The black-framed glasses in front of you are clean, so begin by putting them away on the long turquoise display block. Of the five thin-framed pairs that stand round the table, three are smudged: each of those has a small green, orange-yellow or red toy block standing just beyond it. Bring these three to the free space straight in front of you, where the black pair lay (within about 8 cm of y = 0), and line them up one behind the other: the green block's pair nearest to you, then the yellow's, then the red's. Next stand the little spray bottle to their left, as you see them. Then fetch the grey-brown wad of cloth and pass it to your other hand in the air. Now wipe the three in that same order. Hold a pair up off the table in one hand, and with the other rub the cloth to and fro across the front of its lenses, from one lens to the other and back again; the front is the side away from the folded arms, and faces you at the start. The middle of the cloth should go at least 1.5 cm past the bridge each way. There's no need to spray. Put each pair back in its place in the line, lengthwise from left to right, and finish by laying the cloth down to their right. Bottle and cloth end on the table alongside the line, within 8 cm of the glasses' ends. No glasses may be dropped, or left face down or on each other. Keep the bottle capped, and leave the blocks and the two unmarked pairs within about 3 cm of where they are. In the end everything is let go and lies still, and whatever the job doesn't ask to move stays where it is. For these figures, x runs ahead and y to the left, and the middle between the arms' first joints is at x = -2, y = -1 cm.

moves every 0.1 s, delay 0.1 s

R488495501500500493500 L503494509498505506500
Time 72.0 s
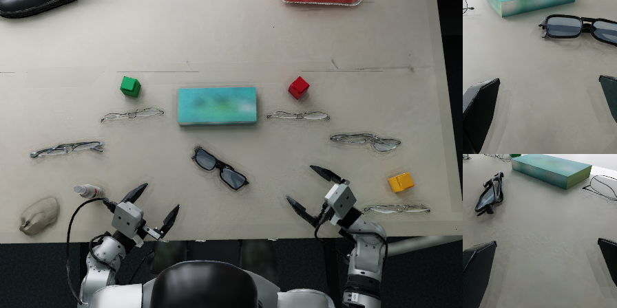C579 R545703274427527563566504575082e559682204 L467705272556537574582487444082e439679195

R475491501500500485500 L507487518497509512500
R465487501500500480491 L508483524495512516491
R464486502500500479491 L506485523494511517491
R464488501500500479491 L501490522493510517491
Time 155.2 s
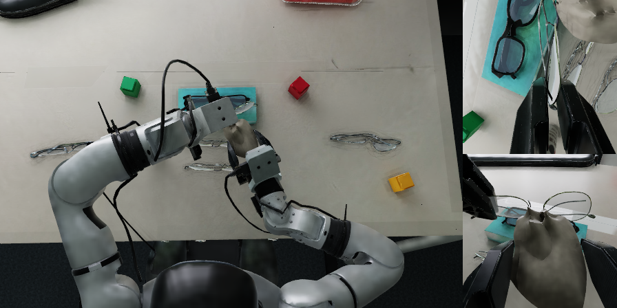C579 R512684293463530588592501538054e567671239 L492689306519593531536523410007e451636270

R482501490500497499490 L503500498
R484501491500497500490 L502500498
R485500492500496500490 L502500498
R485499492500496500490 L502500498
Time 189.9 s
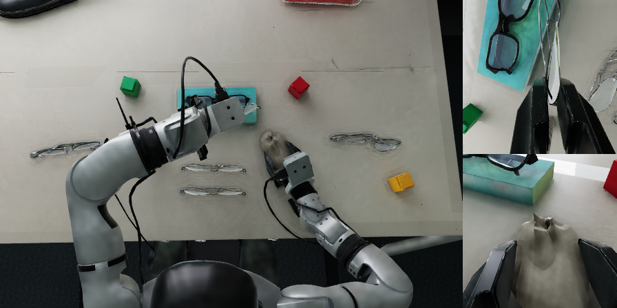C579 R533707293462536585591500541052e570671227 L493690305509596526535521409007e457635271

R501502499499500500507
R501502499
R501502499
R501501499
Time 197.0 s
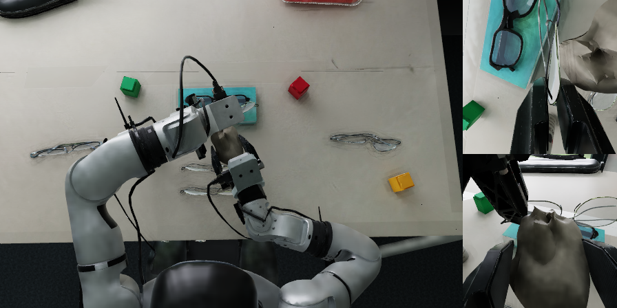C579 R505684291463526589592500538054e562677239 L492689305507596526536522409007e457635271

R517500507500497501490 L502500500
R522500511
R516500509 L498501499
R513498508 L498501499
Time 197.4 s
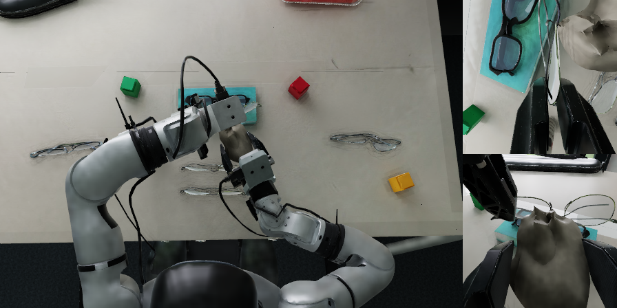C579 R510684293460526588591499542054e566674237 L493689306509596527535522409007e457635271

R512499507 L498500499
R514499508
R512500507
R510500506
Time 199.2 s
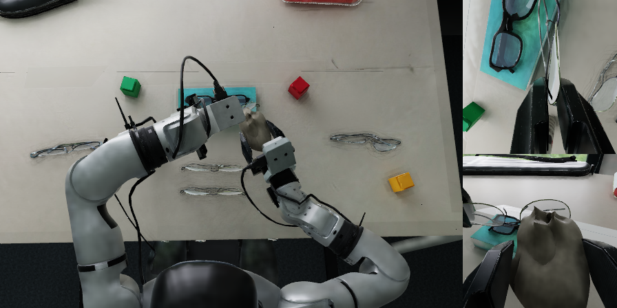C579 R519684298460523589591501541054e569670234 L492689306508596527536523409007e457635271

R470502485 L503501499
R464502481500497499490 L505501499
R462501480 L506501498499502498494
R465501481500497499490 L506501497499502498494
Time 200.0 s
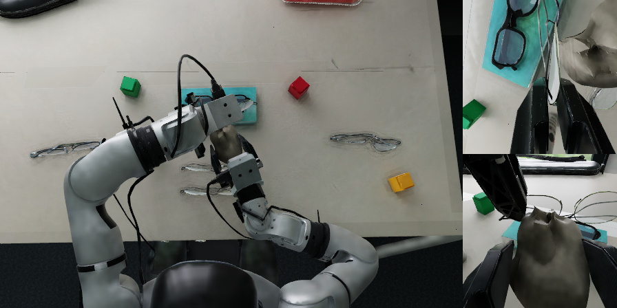C579 R505685292462524589592500539054e561679238 L491689306508596527537523410007e457635271

R525498512 L503501498
R530497517 L500501497
R532496518 L500502497
R531496517 L499502497
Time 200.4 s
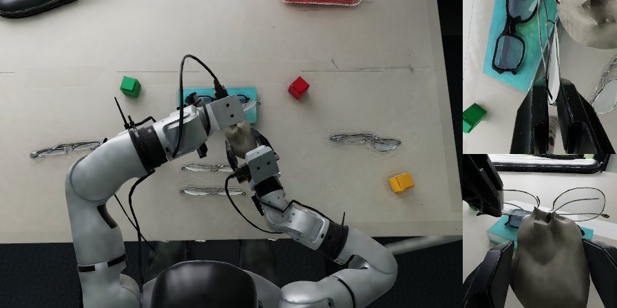C579 R516686296460525588591499542054e567673235 L493689306509596528536523409007e457635271

R517495511 L499502497
R506496505 L499502497
R487497495 L499502498
R474497488
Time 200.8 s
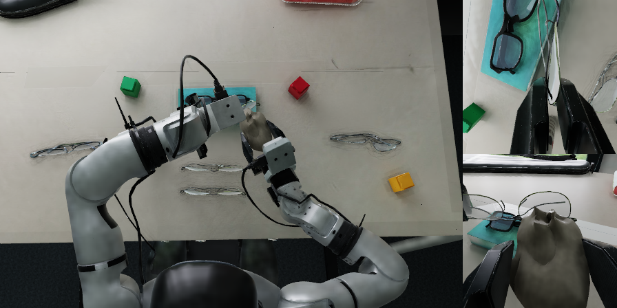C579 R520686299460524589591501541054e569671234 L493689306509596527536522409007e457635271

R468498485
R463498482501497500490e481522507 L503500500
R460499480500497499490e477524508 L505500500
R462499481500496499490 L506499500500502497494
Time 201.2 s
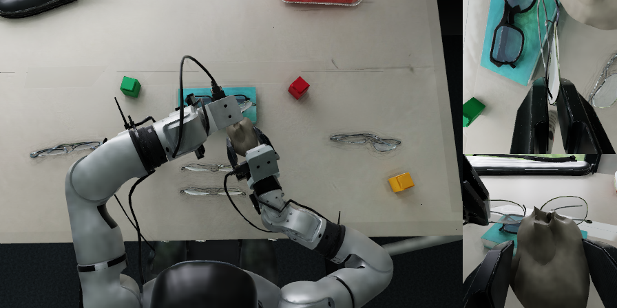C579 R511685295463523590593501537054e564676236 L491689306506596527537523410007e457635271

R477500487501496498490 L506499499500502497494
R488499493501497499490 L506500499
R505498502501497500490 L506500498
R516498508501497501490 L505500499
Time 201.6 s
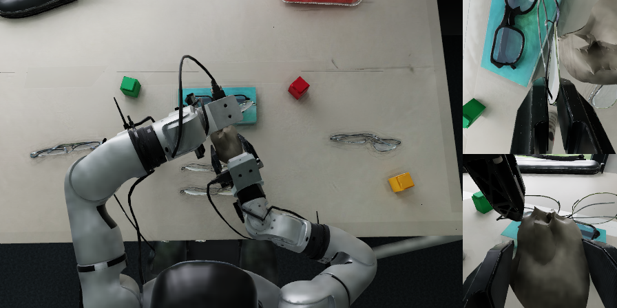C579 R505685292463524590592499539054e561680237 L491689306507596527536523410007e457635271

R522498511 L505500499
R516498509 L503500498
R513496508 L502501498
R512496508 L501501498
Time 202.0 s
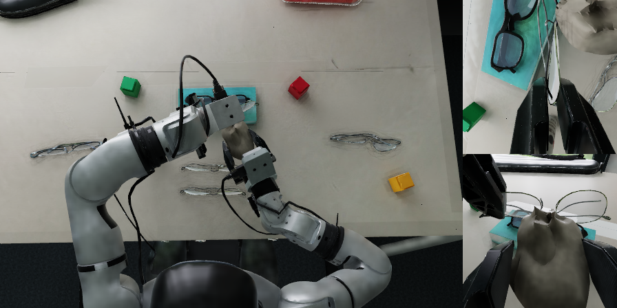C579 R511686294460524588591500542054e565676235 L492689306508596527536523409007e457635271

R515496509 L501501498
R512497507 L501501498
R511497506 L501501498
R509497506
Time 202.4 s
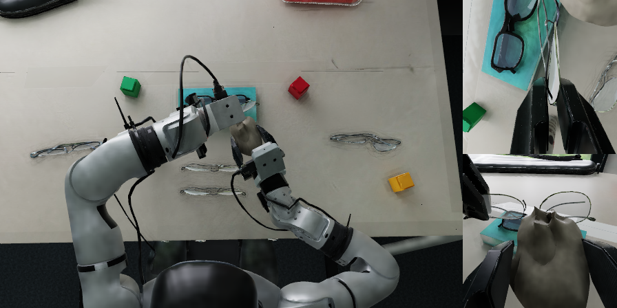C579 R515686296459524588591500542054e567674234 L492689306508596527535523409007e457635271

R509498505
R508498505
R509498505
R506498504
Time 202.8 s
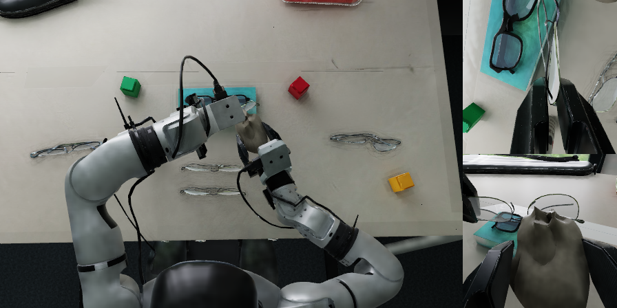C579 R518685298459524588591500542054e568672233 L492689306509596527535522409007e457635271

R504498503
R502499502
R501499502
R501499501
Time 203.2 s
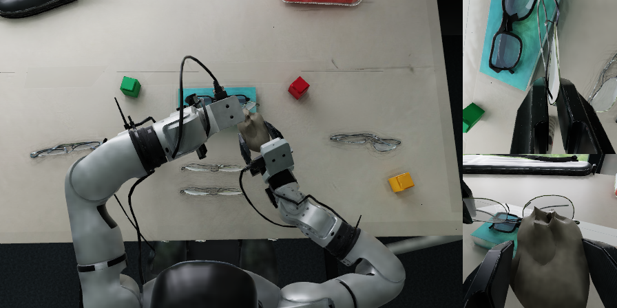C579 R519685298459523588591500542054e569671232 L492689306509596527535522409007e457635271

R501499501
R501499501
R501499501
R511501492499501500490
R521503482498500499490
R521509474495499498490 L499499502
R512514471493498498490 L496498508504498501494
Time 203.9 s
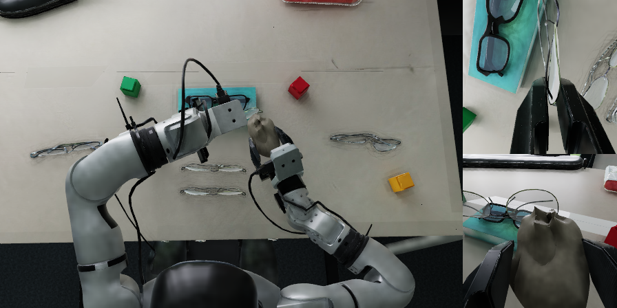C579 R525687294462527589592499539054e571669228 L494690303510597522534518408007e457635271

R504510481495498499490 L496498507503498501494
R505513480494498498490 L492502502502505501494
R508518475492499497490 L489506498502512501494
R506515479493499497490 L491507497501511501494
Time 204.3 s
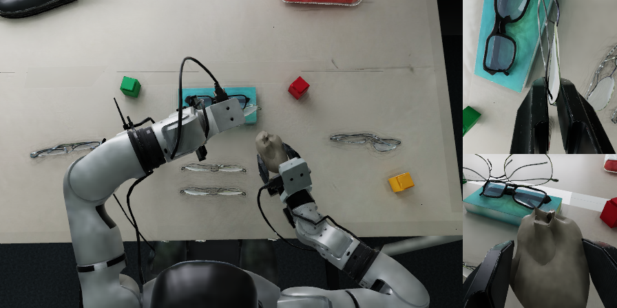C579 R529692287463535586592500539054e574664223 L492690304511596524532520407007e456635271

R499506489498498499490 L491509494500514501494
R497502495 L489511493500517501494
R498504495 L485514492501520501494
R498505495 L487516490501522501494
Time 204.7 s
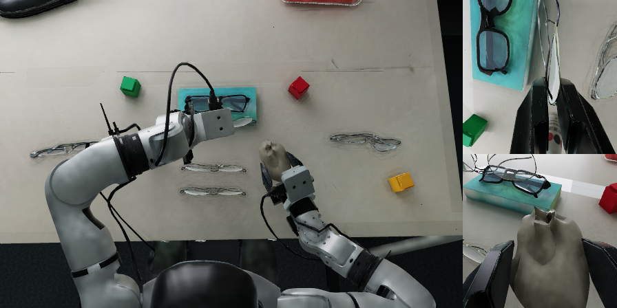C579 R530693284463537585592500540054e575662221 L488693302516596522513520403007e449635269

R499505495 L489518492501519501494
R499504496 L492521494500516501494
R499502498 L495524498500510501494
L496524501500506501494
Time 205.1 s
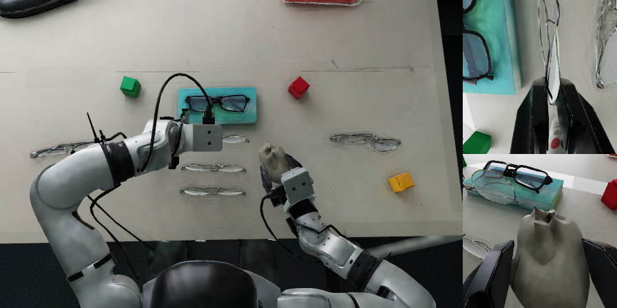C579 R530694283463538584591500540054e575661221 L485700300520596518494520402007e444637268

L497518503
L499515503
L499513503
L499513503
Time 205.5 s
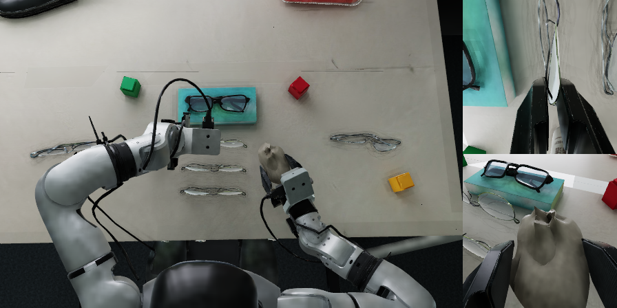C579 R530694283463539584591500541054e575661221 L485706300520596518492520402007e444641269

L499510503
L499509502
L499509501
L499509501
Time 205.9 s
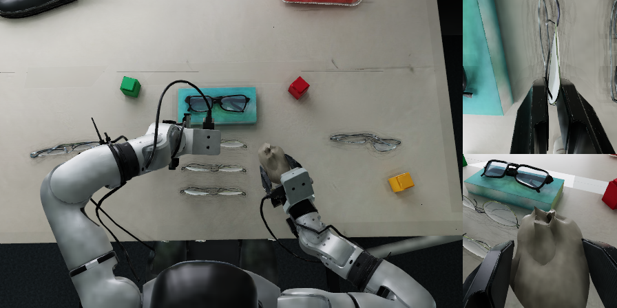C579 R530694283463539584591500541054e575661221 L485709301521596518492520402007e445643269

L499509501
L499506501501500501530
L499503501501500500530
L499502500500500501521
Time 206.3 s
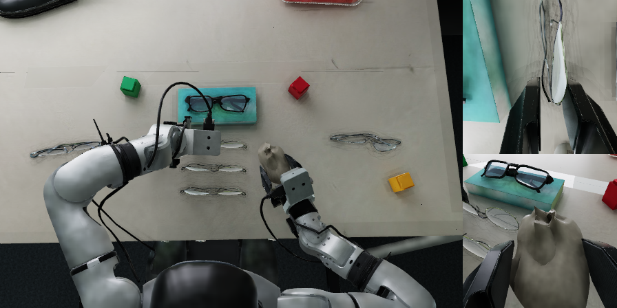C579 R530694283463538584591500541054e575661221 L485711301521596519492521402023e445644270

L499502499
L498502500
L498502499
hold
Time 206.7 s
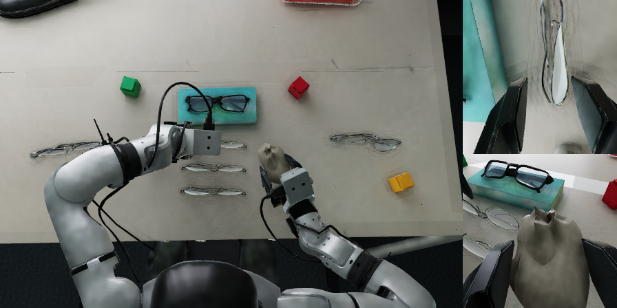C579 R530694283462538584591500541054e575662221 L485711301520596519492521402036e445644270

hold
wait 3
R500509500 L500488498
R500519500 L501476497
R500525500 L501468496
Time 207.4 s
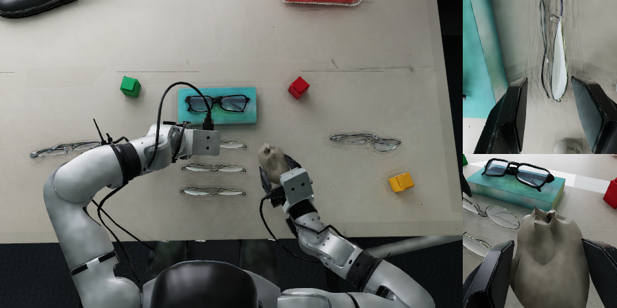C579 R529697283462539584591500541054e574663220 L484708301519596519491521403036e445642269

R501524500 L502470496
R501517500 L502478496
R501513500 L503481497
R500511500 L502482498
